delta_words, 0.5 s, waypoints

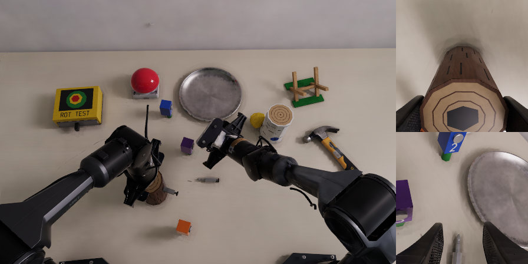R 35 787 370, -43 64 63, 58 -34 74, 35. L -128 760 225, 1 100 -1, 34 0 94, 70. Camera 876, 0 90 43, 100 0 0

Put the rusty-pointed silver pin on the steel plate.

R left 23 up 14 near 60 tipaway 4 ccw 7 tipleft 11 close 1 L left 2 down 3 tipaway 0 close 20
